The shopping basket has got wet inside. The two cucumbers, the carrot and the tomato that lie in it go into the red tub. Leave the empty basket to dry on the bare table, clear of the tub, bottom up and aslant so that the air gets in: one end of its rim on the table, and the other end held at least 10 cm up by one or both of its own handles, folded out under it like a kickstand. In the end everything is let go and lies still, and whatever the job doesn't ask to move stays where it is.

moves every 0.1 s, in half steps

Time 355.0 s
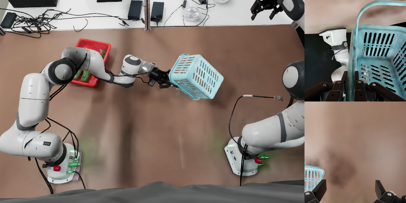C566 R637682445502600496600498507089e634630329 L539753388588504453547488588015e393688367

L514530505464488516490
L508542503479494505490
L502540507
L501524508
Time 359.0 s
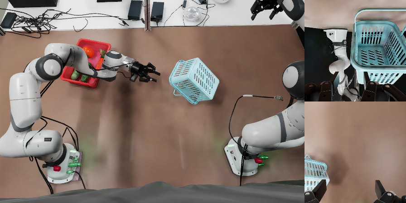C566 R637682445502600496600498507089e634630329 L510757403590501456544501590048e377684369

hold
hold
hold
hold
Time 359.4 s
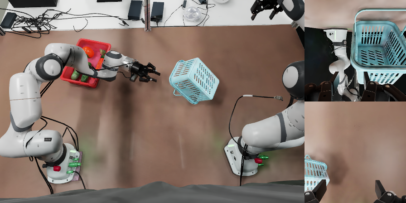C566 R637682445502600496600498507089e634630329 L510757403590501456544501590048e377684369

done
